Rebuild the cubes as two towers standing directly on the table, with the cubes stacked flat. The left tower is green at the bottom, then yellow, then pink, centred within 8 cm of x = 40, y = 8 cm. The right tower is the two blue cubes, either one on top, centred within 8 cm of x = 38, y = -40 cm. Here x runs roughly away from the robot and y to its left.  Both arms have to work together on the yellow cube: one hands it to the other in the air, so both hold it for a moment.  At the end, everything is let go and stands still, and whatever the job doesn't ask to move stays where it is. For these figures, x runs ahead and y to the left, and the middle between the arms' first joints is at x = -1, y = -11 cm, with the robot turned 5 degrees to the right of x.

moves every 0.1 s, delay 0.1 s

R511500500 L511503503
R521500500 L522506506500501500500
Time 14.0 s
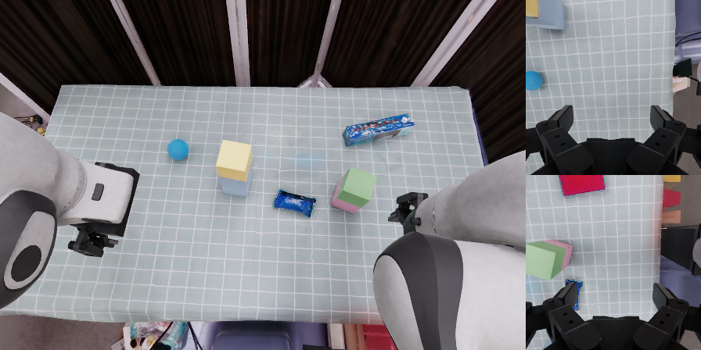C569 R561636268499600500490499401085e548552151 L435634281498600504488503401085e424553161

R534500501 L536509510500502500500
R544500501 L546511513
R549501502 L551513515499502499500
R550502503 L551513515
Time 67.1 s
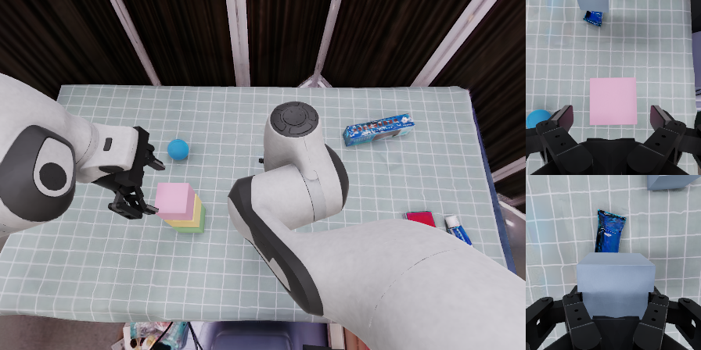C569 R515674305501600499489500401058e544548210 L448646298533595498497499400085e424545187

R543498467501496502490
R543499469501496502490
R543499470502496502490
R542499470502496502490
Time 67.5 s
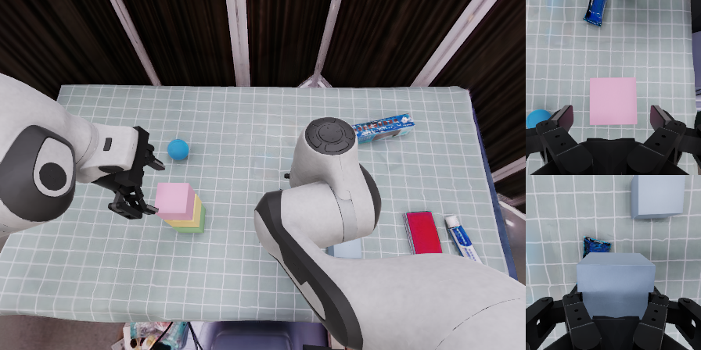C569 R525674298501600498491498400058e548546203 L447646298533595498497499400085e424545187

R542499471503496502490
R541499471503496501490
R542499471503496501490
R541499471503496501490
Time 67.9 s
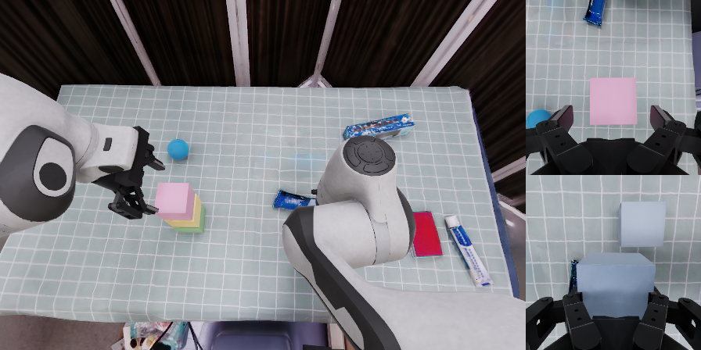C569 R539673289501600497495498400058e552544193 L447646298533595498497499400085e424545187

R539502472503497502490
R534505475503497502490
R528506479503498502490
R520510484503498501490
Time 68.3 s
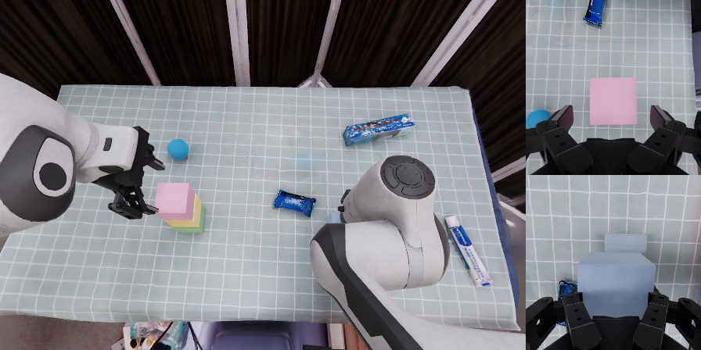C569 R550674281501600498497498400058e555544186 L447646298533595498497499400085e424545187

R514513489502498501490
R509514492
R508514494
R507513496
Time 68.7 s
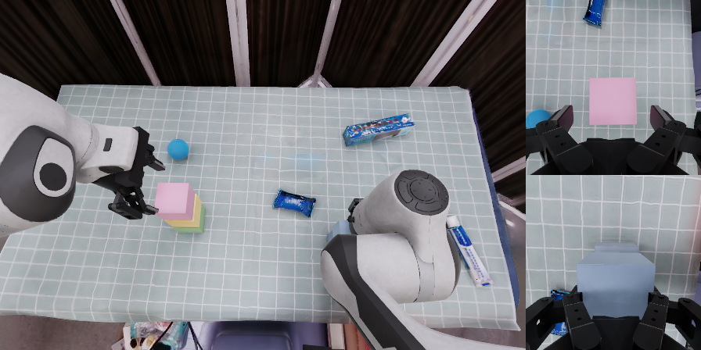C569 R554676278501600498498498400058e556544184 L447646298533595498497499400085e424545187

R507514498
R506515499
R505516500
R505516500
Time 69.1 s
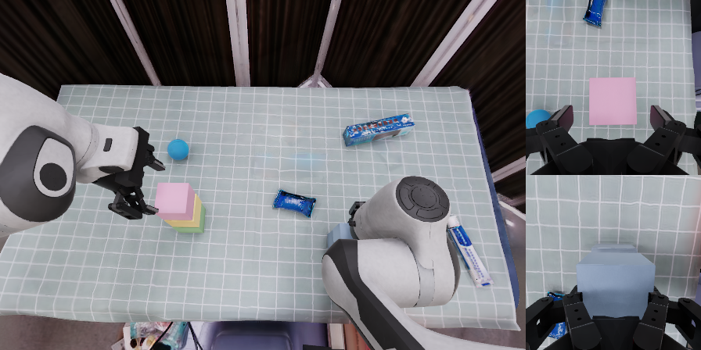C569 R554678277500600499498499400058e556544184 L447646298533595498497499400085e424545187

R505513501
R505511501
R505508501
R504507501
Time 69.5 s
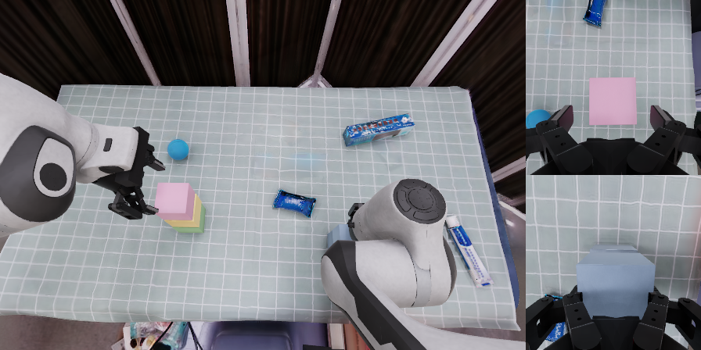C569 R554680277501600499498499400058e556544186 L447646298533595498497499400085e424545187

R504507501
R504507501
R504506501
R503505500
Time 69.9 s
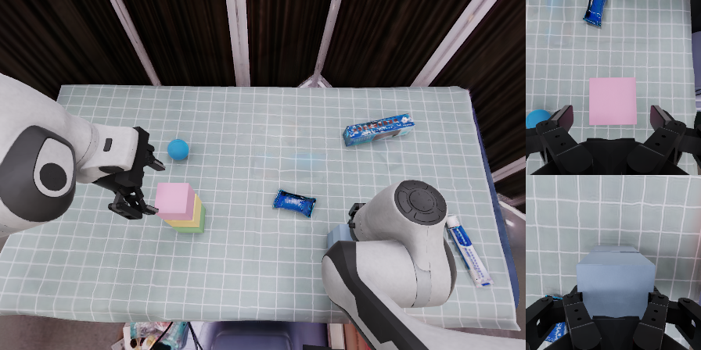C569 R555681277500600499499499400058e556544187 L447646298533595498497499400085e424545187

R501502500
hold
hold
R498499500
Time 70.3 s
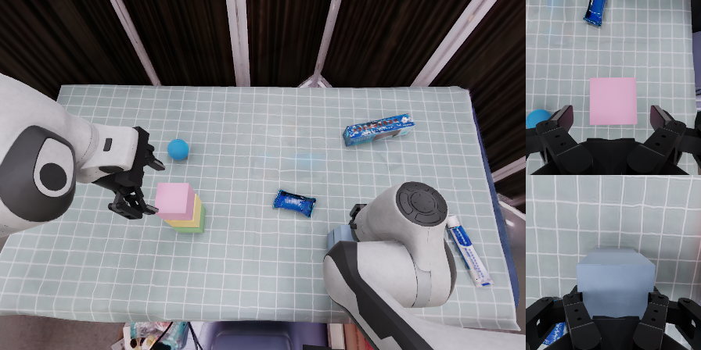C569 R556682277500600499499499400058e556544188 L447646298533595499497499400085e424545187

hold
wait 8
R499499500501500500528
R499498500501500500527
R500498500500500500527
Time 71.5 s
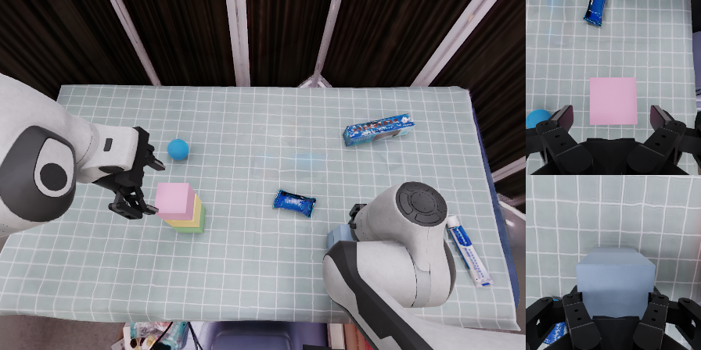C569 R556682277500600500499500400061e556544188 L447646298532595499497499400085e424545187

R500498499500500500521
R500488499500500500513
R500478499
R500464498
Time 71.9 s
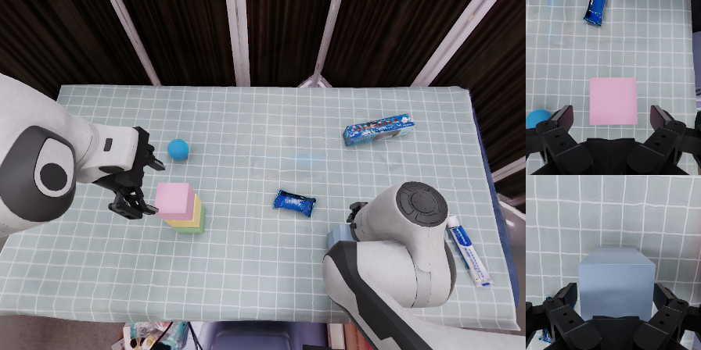C569 R555681278500600501499501400085e556544186 L447646298532595499497499400085e424545187

R501452497
R502450498
R503453499
R505468498
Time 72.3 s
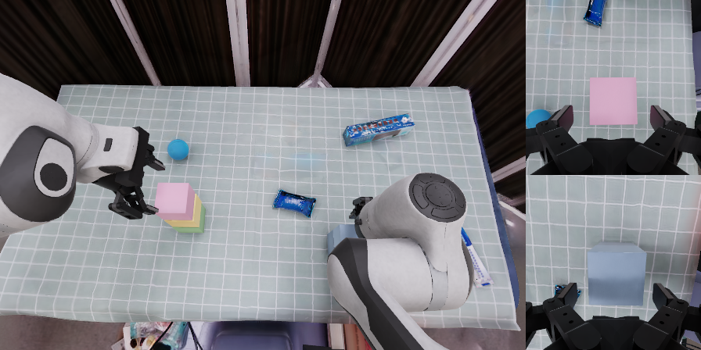C569 R554670278499600501500501400085e557544177 L447646298532595499497499400085e424545187

R506482497
R506493497497502498500
R506498497497502498500
R506499498497502498500
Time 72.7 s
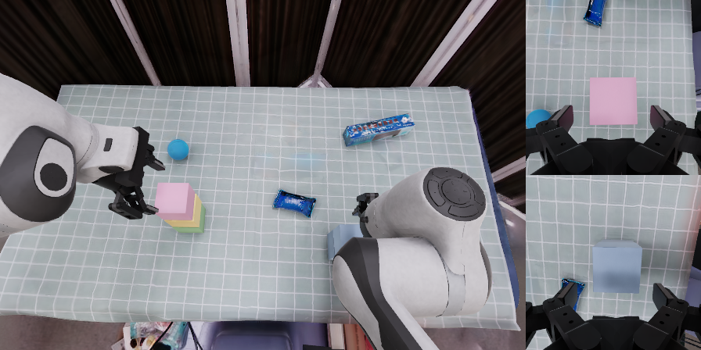C569 R554664278498600503500503400085e558545171 L447646298532595499497499400085e424545187

R506499498497502498500
R506499499498502498500
R504498501
R503499502
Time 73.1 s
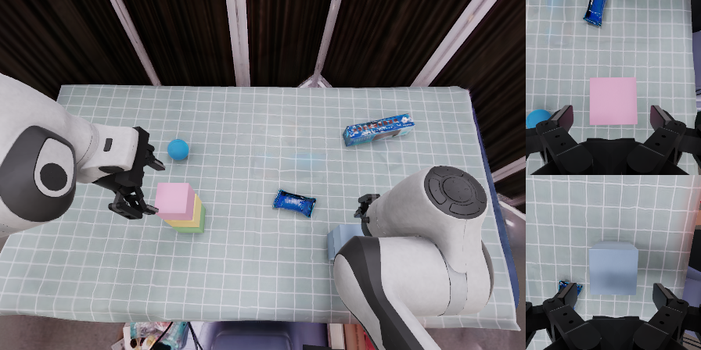C569 R555664277499600501499501400085e558545171 L447646298533595499497499400085e424545187

R502500502
hold
hold
hold
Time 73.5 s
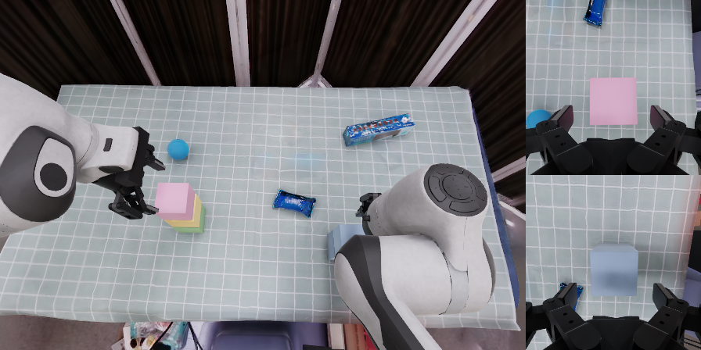C569 R555663277500600501498501400085e557545171 L447646298533595499497499400085e424545187

hold
hold
hold
hold
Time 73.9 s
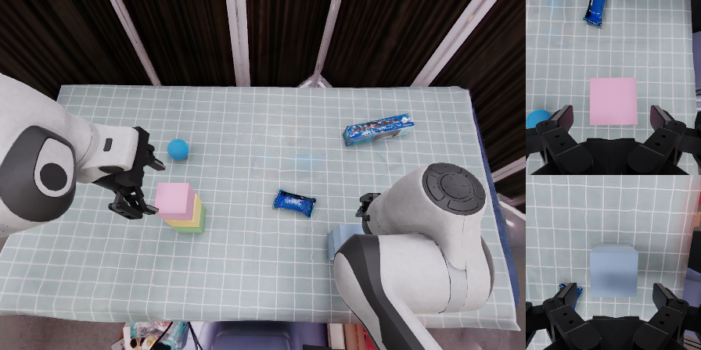C569 R556664277500600500498500400085e557545172 L448646298533595499497499400085e424545187

hold
hold
hold
hold
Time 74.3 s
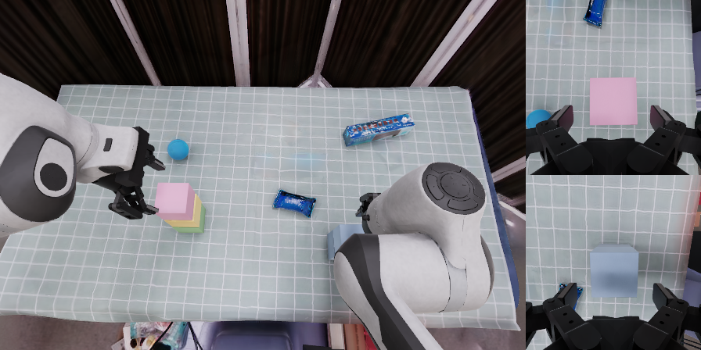C569 R556664277500600500498500400085e557545172 L448646298533595499497499400085e424545187

hold
hold
hold
hold
